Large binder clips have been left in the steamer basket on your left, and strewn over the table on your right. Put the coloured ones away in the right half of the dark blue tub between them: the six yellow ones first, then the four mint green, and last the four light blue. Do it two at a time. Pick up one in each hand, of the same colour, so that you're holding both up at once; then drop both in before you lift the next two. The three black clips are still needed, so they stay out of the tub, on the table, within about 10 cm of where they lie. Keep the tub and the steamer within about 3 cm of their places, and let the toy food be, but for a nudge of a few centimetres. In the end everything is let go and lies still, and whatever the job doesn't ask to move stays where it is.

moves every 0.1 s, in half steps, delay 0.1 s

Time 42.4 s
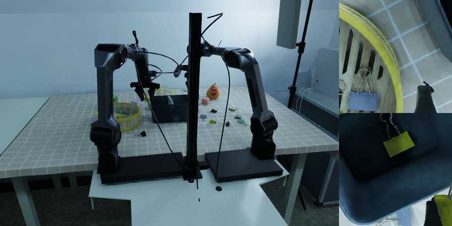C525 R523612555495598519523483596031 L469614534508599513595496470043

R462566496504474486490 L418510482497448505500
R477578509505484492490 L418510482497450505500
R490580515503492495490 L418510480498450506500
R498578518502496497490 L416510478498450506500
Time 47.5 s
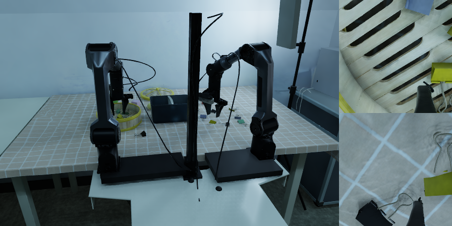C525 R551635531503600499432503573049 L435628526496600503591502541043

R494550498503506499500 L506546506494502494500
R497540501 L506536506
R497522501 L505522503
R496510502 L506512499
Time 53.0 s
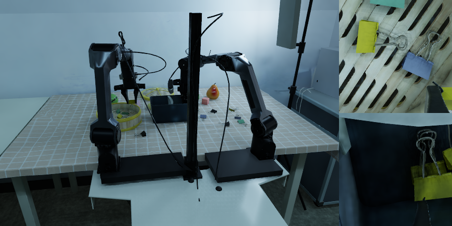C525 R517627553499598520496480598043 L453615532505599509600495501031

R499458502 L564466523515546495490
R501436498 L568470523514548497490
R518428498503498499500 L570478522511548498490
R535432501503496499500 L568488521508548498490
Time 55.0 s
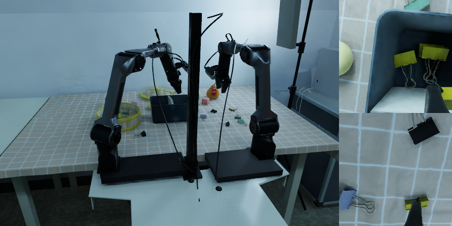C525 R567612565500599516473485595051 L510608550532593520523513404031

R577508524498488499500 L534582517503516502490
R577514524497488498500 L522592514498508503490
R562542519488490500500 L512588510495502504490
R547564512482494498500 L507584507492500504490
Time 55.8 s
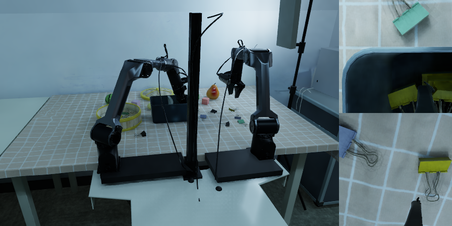C525 R584624570501600505464496593051 L516627552531594515512512401043

R503532499493502500500 L491456499
R502518501 L483430496504500498500
R502512501 L462428492504502501500
R502510501 L444440490504502505500
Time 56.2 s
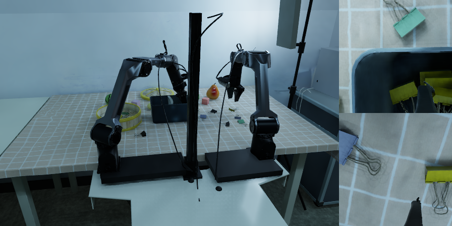C525 R584628570501600502464499593051 L516620551532593516511513402043

R502512501 L423468490501504510500
R502512501 L409492486498504513500
R502510501 L402508486497506515506
R502506501 L400510485499506516506
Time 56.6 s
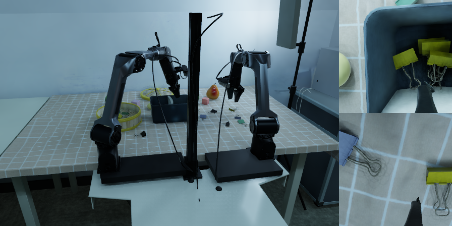C525 R585629570501600500464500593051 L504612549529594517509515401045

L402510486499506516500
L404508485500506514500
L404508485500508514500
L403508484499508516500
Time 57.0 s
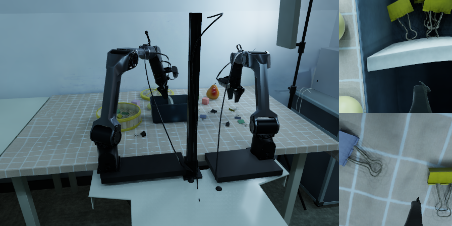C525 R585629570501600500464500593051 L492612547525596516505515401048

L403508484499508516500
L404508482499506516500
L404510482497506515500
L404510482497506515500
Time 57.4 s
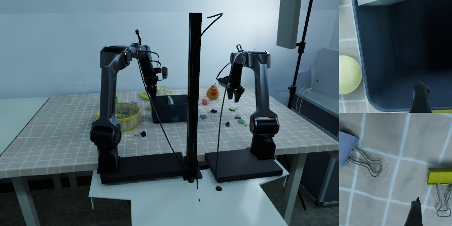C525 R585629570501600500464500593051 L477612545519597516500516401048

L402512481497508515500
L403514480497508515500
L404516478497508515500
L404516478495508516500
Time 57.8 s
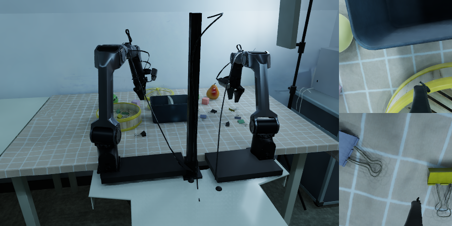C525 R585629570501600500464500593051 L463612542513598515495516401048

L405518481495508516500
L404518478495508516500
L410520477493508514500
L418520480493506514500
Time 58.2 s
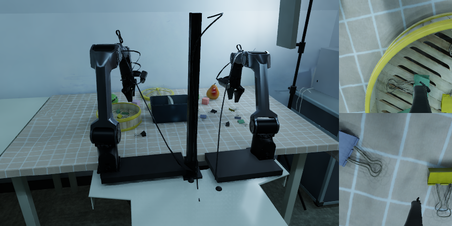C525 R585629570501600500464500593051 L449614540507599514490515402048

L433518482493506510500
L446522484492504509500
L457526486491504506500
L464528486491504506500
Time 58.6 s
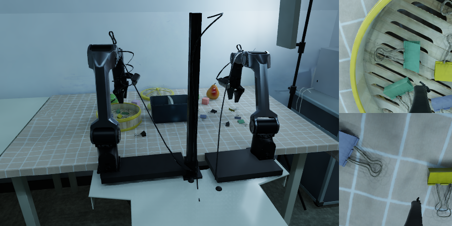C525 R585629570501600500464500593051 L440615539504599512487513402048

L468530486489502505500
L472530489489502505500
L478526490491502503500
L484528492491502503500
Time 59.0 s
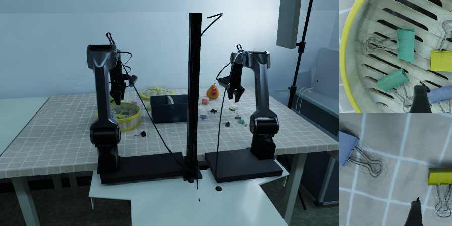C525 R585629569501600500464500593051 L437617538502599510486511402048

L487530491491500503500
L488532492489500502500
L488530492489500502500
L490524493491500503500
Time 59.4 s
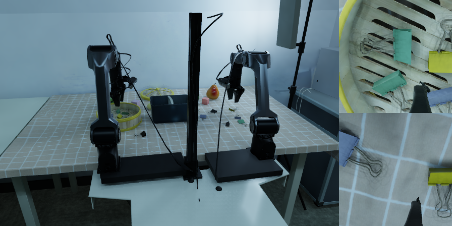C525 R585629569501600500464500593051 L436619538502600508485508401048

L490516493493500503500
L490512493
L490512493
L490512493
L492510495
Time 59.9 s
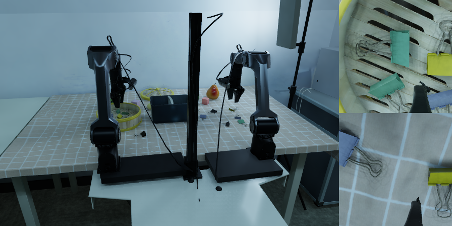C525 R585629569501600500464500593051 L436621538502600506485506401048

L493508496
L496504495
L499502497
hold
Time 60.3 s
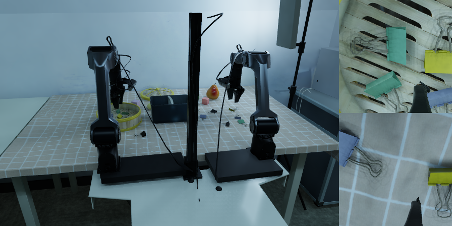C525 R585629569501600500464500593051 L435622537501600505485505401048

hold
R499514502 L501516498497500501500
R498526503497502501500 L499530497496498499500
R497552508 L501556498494498498500
R496570509497504501500 L502574501494498498500
R497568508 L501570506
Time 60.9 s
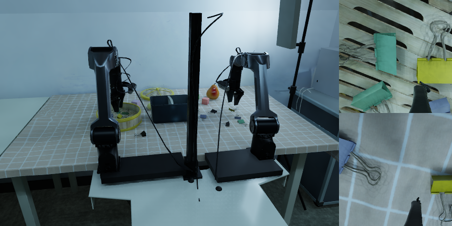C525 R584635570501600498465502594051 L435628535501600500485500401048

R497558505 L500558507
R498532503 L501534510
R498512503 L501520510
R498502503 L500520507
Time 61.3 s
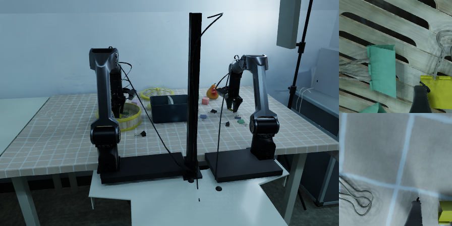C525 R584644570501600498466502594051 L435634536501600499485499401048

L501520503
L501512503
L500504507
L500502507
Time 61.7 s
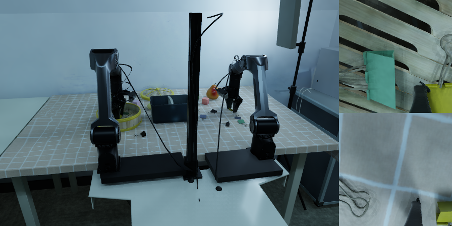C525 R584644570501600498466502594051 L435637536501600499485499401048

L501502503
R500500500500500500472 L502502501500498500475
R500502500500500500472 L502502501500498500475
R500488500500500500485 L501488498498498499488
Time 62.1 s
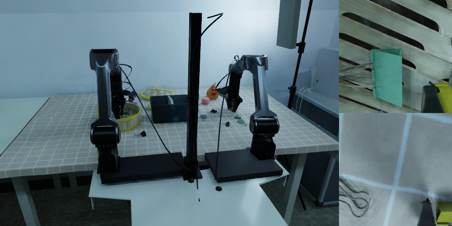C525 R584644570501600498466502594035 L435637537501600500486500401034

R500476500500500500491 L501474498498498499492
R487456498502504504491 L507454500503496499492
R476438496506506509491 L514434504506492499492
R464428493510510514490 L529426510514486500490
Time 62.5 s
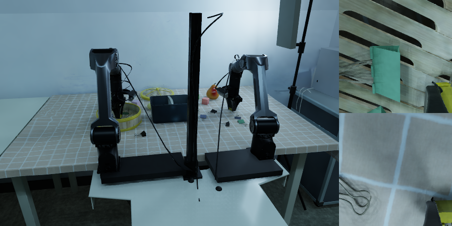C525 R583640570499600499468500595032 L435633536501600500488500401032

R453430491511512517490 L543426511520480499490
R448436485510512518490 L556434513524476496490
R447440482510512518490 L562440512526472493490
R446442484510512518490 L562444515529472493490
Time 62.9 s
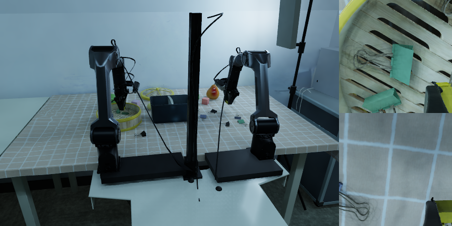C525 R577631569491599505475493596032 L440624538501600509498509400032

R447442487511514519490 L561444516530470491490
R464458493507510514490 L543458514520480494490
R479474498506504509490 L523474508512490496490
R492488502 L508484505507496500490
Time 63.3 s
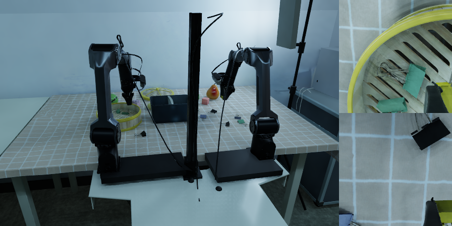C525 R570624566482598509482488598032 L449618539502598521513521403032

R496492502 L502488504
R498490503 L502486504
R498490503 L505486503
R498492503 L503490502
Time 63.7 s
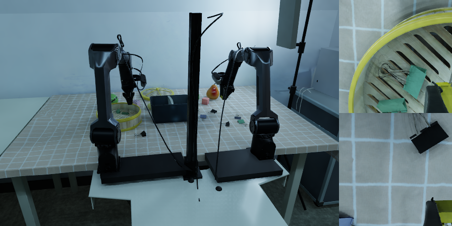C525 R569624566482598510483487598032 L449617539502597523514522404032

R499494502 L501494503
R499496502
hold
hold
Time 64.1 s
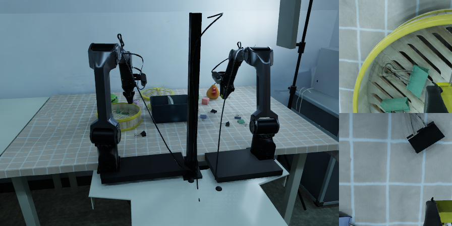C525 R569623567481598511483486598032 L449616540502597524514523404032

hold
L512496503
L524494506
L550488511503498499490
L568484516504496498490
L577486517502494497490
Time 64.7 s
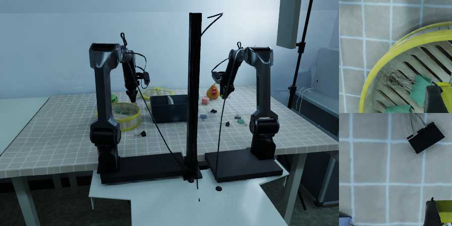C525 R569623567481598511483486598032 L455614541502596527514526405032

L580490517499494497490
L578492515498494499490
L579494514500494500490
L578498515500492500490
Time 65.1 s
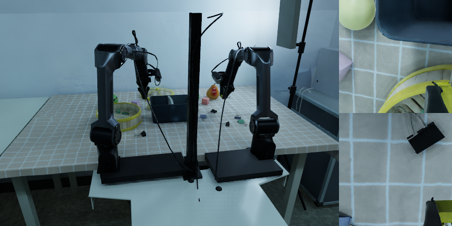C525 R569623567481598511483486597032 L470611545503595530517529406032

L578500515500492500490
L578502515500492500490
L578504515500494500490
L578506515500494500490
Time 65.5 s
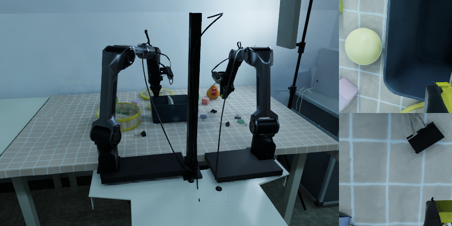C525 R569623567481598511483486597032 L482610548503595532520531407032

L578508515500494500490
L578508515500494500490
L578508515502492501490
L576518516502492501490
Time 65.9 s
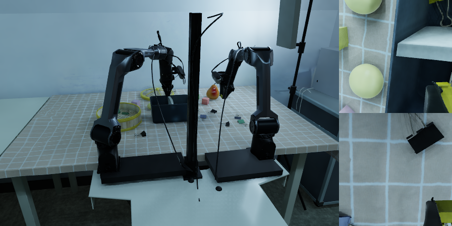C525 R569623567481598511483486597032 L497611551503594534523533408032

L573528517500494500490
L551552517
L531570515
L513574513
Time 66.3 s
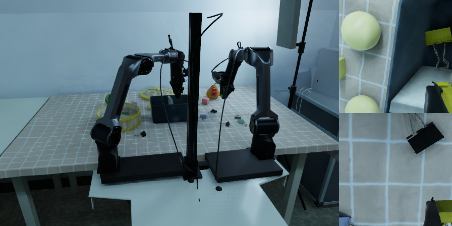C525 R569623567481598511483486597032 L508616553503594535525534409032

L507570514
L503552509499498502517
L501534506499498502517
R496488499 L499502502502498501510
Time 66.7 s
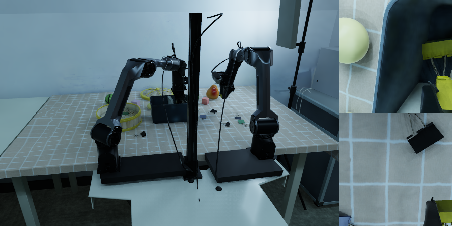C525 R569623567481598511483486597032 L509625555502594535526533409042

R491478496 L499480497
R478456493 L500454493503500499500
R469442485500502500490 L498430489
R457438479 L483424489
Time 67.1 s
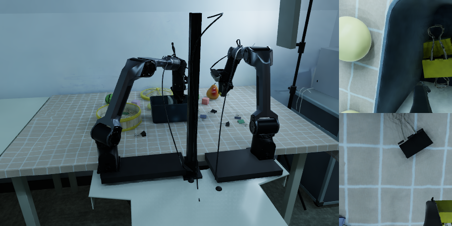C525 R566618568481597513482483597032 L509622555502593536527534410048

R449444476 L468428486
R440462475 L444454487496500499500
R435474472 L426478489493498500500
R430488471 L413498491490496501500
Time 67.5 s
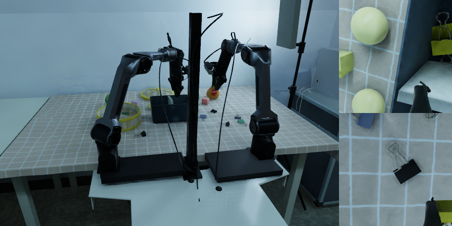C525 R556610565480597514482482597032 L504611553502593538527536411048

R430494471 L413506491490498501500
R429498473 L416504493491498499500
R430500476 L420500495494498498500
R429502477 L421498496494498498500
